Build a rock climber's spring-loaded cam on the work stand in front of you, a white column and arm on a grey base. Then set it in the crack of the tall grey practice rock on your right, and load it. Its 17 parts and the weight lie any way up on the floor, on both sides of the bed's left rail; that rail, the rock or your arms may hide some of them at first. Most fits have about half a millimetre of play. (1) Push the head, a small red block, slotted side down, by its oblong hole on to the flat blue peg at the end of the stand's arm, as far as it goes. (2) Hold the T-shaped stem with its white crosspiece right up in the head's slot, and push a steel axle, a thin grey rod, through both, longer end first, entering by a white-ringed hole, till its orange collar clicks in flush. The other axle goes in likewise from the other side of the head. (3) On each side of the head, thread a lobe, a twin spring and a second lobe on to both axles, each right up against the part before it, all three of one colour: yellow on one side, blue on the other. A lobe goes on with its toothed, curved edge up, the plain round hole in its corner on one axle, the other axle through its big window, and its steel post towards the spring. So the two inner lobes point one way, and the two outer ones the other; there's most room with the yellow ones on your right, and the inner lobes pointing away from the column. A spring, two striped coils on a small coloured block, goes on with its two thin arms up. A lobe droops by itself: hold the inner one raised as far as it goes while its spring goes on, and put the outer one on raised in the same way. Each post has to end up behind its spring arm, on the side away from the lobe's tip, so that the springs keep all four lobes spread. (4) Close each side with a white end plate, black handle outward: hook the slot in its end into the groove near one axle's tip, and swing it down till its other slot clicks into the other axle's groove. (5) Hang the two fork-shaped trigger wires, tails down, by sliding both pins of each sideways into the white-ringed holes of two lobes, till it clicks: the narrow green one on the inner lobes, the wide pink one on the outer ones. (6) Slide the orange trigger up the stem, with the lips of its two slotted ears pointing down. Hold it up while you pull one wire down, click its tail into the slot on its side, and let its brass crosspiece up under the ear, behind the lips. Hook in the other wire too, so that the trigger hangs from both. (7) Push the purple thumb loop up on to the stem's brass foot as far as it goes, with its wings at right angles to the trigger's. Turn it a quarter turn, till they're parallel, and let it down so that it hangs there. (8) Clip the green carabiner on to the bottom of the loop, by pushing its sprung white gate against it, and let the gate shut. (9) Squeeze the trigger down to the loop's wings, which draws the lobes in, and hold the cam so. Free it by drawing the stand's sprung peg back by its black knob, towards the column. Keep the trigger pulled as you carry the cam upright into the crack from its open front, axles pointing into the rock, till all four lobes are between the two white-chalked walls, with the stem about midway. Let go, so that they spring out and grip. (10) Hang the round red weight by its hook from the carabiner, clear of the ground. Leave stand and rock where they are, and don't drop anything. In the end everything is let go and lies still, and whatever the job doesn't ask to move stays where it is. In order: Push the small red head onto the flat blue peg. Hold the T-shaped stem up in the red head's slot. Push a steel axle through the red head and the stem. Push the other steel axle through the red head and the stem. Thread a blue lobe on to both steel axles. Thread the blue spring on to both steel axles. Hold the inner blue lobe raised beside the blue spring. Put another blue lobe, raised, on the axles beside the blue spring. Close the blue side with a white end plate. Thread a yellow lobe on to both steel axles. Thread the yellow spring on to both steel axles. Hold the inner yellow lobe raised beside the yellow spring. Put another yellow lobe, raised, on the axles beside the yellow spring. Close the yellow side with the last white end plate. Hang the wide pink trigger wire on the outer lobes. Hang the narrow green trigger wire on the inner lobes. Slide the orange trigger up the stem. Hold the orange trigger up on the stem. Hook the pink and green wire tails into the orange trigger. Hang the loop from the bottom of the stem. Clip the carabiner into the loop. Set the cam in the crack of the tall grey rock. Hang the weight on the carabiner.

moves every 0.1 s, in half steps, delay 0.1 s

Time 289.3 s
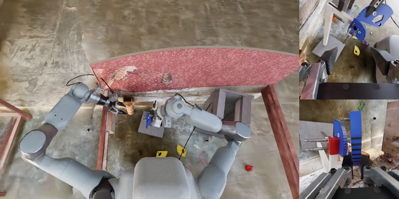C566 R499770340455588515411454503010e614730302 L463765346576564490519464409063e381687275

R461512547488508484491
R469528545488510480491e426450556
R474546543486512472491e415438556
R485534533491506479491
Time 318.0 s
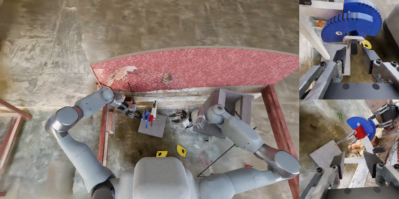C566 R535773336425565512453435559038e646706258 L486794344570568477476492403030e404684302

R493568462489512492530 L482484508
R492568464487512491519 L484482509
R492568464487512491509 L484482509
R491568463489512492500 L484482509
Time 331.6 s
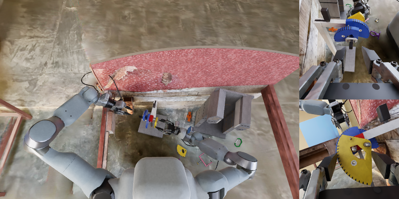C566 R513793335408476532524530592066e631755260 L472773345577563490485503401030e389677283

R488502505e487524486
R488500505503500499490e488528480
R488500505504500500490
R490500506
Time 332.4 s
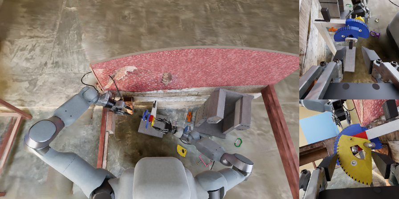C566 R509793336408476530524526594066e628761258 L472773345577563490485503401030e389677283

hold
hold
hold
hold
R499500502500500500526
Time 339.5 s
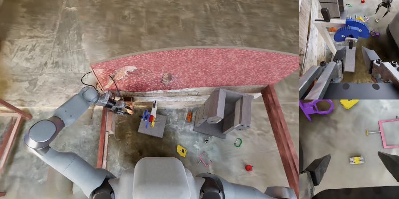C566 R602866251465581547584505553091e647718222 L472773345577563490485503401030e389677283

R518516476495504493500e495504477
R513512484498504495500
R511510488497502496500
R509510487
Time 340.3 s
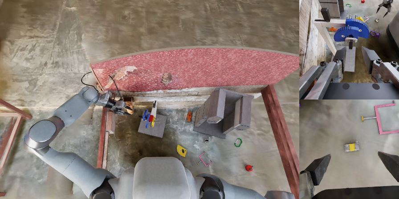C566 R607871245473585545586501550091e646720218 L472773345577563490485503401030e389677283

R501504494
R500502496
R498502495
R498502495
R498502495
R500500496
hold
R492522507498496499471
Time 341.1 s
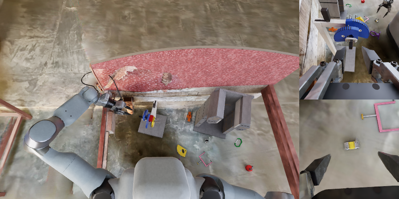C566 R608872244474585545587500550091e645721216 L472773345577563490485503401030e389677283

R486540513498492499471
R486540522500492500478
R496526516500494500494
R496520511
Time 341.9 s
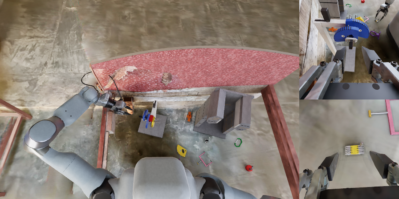C566 R604882248471586543583501555063e642730211 L472773345577563490485503401030e389677283

R496514503
R494514503
R495514504
R498510504
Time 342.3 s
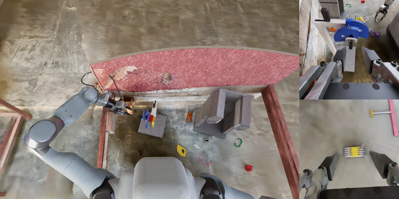C566 R604884250471586542583500556063e641732210 L472773345577563490485503401030e389677283

R497506501
hold
hold
hold
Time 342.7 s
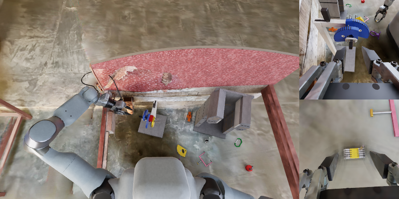C566 R604885250471586542583500556063e640733210 L472773345577563490485503401030e389677283

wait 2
R501500498500500500460
R501500498500500500460
R500500500500500500460
R500500500500500500461
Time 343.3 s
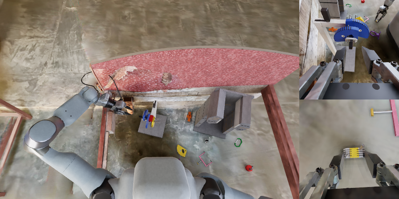C566 R604885250471586542583500556040e640733210 L472773345577563490485503401030e389677283

R500500500500500500461
R500500500500500500461
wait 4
R501484498
R502470496
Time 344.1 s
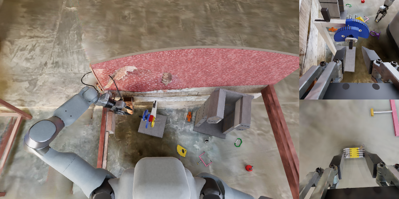C566 R604885250471586542583500556040e641733210 L472773345577563490485503401030e389677283

R503460495
R501460498
R497458501
R494456506
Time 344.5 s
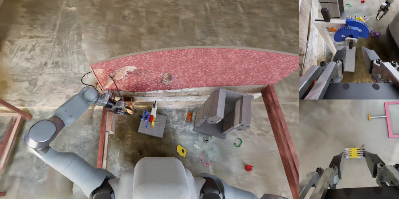C566 R604878249471586542583500556040e644726214 L472773345577563490485503401030e389677283

R480450521500494500490
R466444534500490500490
R447434555502488501490
R436430563501486503490
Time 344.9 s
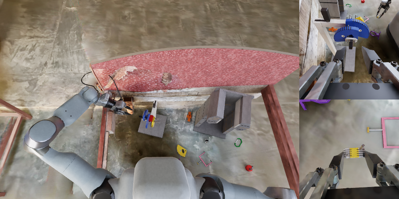C566 R601868253470586541580500560040e647717223 L472773345577563490485503401030e389677283

R430428571501484503490
R431428572502484501490
R428426574502484501490
R428426574501484503490
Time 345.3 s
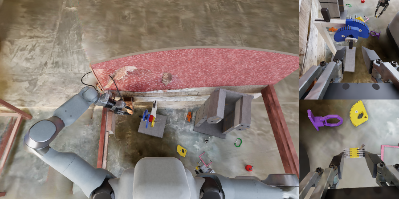C566 R589855265466587537573500568040e648708237 L472773345577563490485503401030e389677283

R428426574501484503490
R429428573502482501490
R428426574504482502490
R428426574504484502490
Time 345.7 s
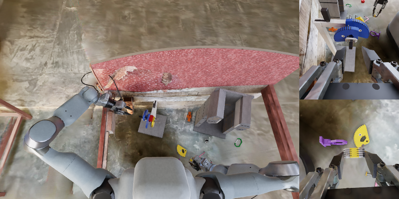C566 R576842279462587532565500576040e647699249 L472773345577563490485503401030e389677283

R429428575502484501490
R428428577502482501490e490474527
R429426580504482502490e492484523
R428428577504482502490
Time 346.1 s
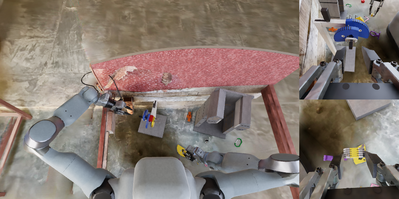C566 R565830291460587528557500582040e646694253 L472773345577563490485503401030e389677283

R428430574504484502490
R428430577504482502490
R428432574502480501490
R431434576503482499490
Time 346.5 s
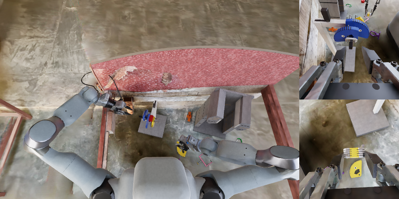C566 R550815307456587522546501589040e643690262 L472773345577563490485503401030e389677283

R431434576503482499490
R432436575502482501490
R433436577503482499490
R435438578503482499490
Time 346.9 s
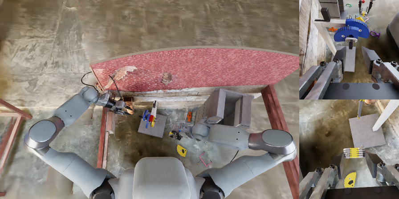C566 R537803320454587516535501594040e633681278 L472773345577563490485503401030e389677283

R432436579503482499490
R433436582503484499490
R458458552504490502490
R485482524e481482510
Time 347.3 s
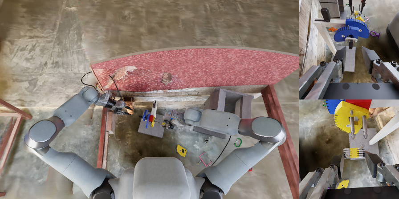C566 R524791334452587511524501597040e622673289 L472773345577563490485503401030e389677283

Re492490502
hold
hold
hold
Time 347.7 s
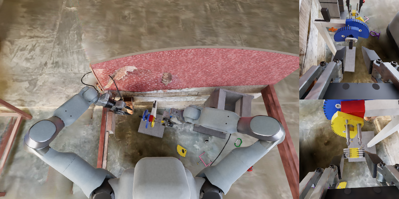C566 R523790336452587511523500597040e620671290 L472773345577563490485503401030e389677283

R495500502
R488498505498500499490
R488498505
R485498506
R485500503e476484514
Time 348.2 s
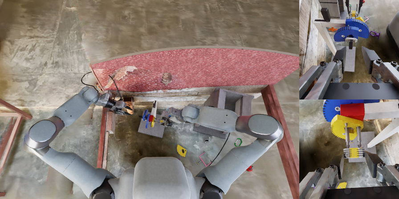C566 R522790336452587511523501597040e618671291 L472773345577563490485503401030e389677283

R488500505e475482512
R494500503
R491500504
R486500504
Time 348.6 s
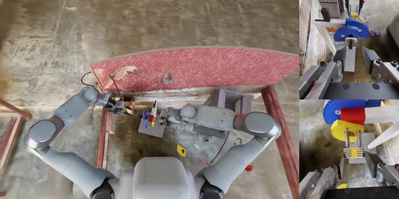C566 R520790337452587511523501597040e615669293 L472773345577563490485503401030e389677283

R484500505
R485500503
R484500505e480490512
R487500502e481490510
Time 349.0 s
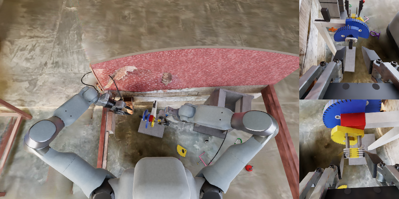C566 R517790337452587511523501597040e613668295 L472773345577563490485503401030e389677283

R491500504
R488500505
R486500504
R490500501
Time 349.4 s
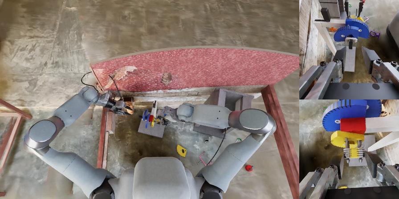C566 R515790338452587511523501597040e610667296 L472773345577563490485503401030e389677283

hold
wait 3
R500500500500500500514
R500500500501500498510
R500500500500500500508
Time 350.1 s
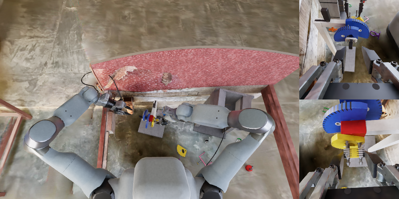C566 R514790338452587511523500597044e610667297 L472773345577563490485503401030e389677283

hold
hold
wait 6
R500500500504502514500
R500498500509502530500
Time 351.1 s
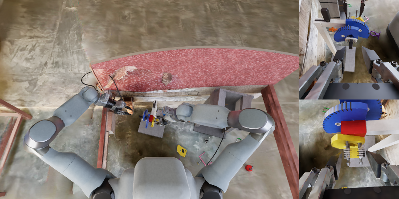C566 R514790339450586512523500597049e611668296 L472773345577563490485503401030e389677283

R506504494508502536500
R505506491505502537500
R504506493505502537500
R505506496508502536500
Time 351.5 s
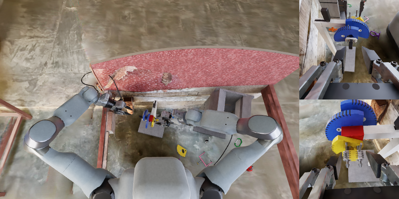C566 R514789339432572517523499597049e622677291 L472773345577563490485503401030e389677283

R506506497508502536500
R506508497506502535500
R507510499506502535500
R505508498508502536500
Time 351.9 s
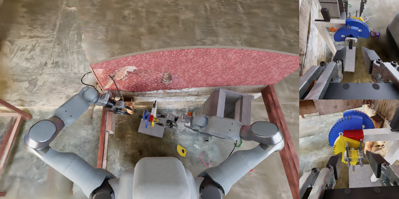C566 R514789338414547521524499597049e631690287 L472773345577563490485503401030e389677283

R504508500505502521500
R504510500
hold
hold
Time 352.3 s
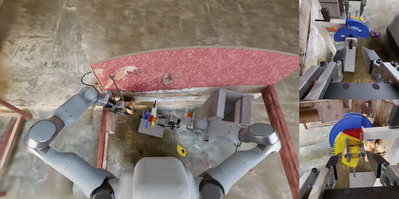C566 R515790338409535523524500597049e632697286 L472773345577563490485503401030e389677283

hold
hold
R500498500500500500460
R500498500500500500460
R500498500500500500461
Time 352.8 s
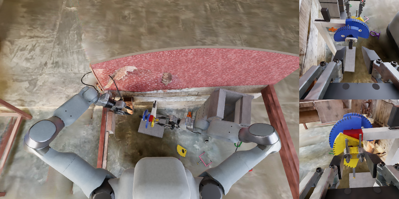C566 R515790338409535523524500597040e632697286 L472773345577563490485503401030e389677283

R500500500500500500461
R500500500500500500461
hold
L510504499496486503496
L518506496495470504500
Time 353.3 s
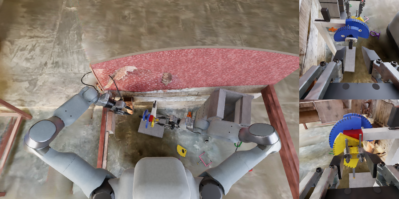C566 R515790338409535523524499597040e632697286 L472774346577564491487502401030e389677282

L523506487495464504500
L526504482495466504500
L528502479495466504500
L529500477496466503500
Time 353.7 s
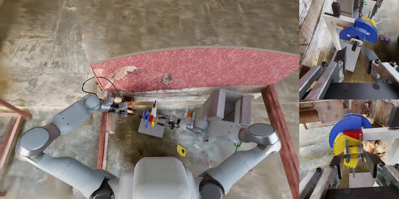C566 R515790338409535523524499597040e632697286 L476775346574567509513500401027e385675275

L530496471496466503500
L533494468495466504500
L540492465495466504500
L543490462496466503500e485512474
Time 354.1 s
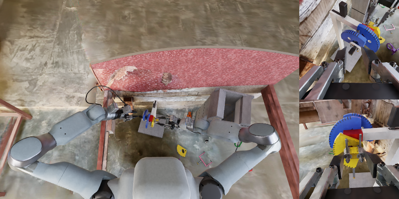C566 R515790338409535523524499597040e632697286 L481775342566570527539499408027e381674267

L550488459495466504500e492508489
L557486458495468504500
L562488457495470504500
L561494458494470506500
